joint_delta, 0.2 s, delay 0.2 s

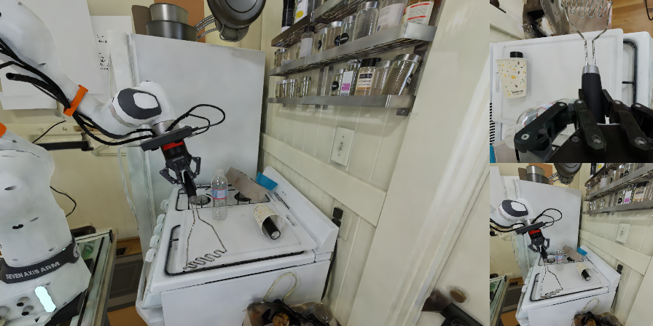R joints 10 -35 7 -163 -31 132 -38, 365 19 226, 24 -39 -89, -91 21 -35, 26. Camera 260 -544 507, 45 84 -32, 89 -46 5

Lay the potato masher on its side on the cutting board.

R490781671598292413580475
